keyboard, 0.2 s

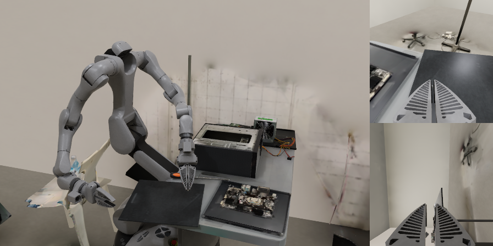R -330 847 1263, 81 0 -58, 0 100 0, 20. L 14 815 1342, 3 70 -71, -100 0 -3, 5. Camera 884, 0 34 94, 100 0 0

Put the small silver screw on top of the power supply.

L> r19 s1 x4
